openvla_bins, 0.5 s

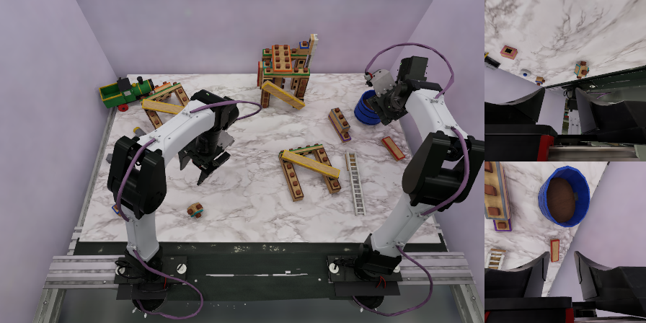R 489 -153 899, 19 -6 98, 81 -56 -19, 54. L -147 33 810, -26 57 78, 76 62 -19, 65. Camera 848, 0 -48 -88

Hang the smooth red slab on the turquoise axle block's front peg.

162 156 128 114 100 161 157 146 151 132 111 135 153 190
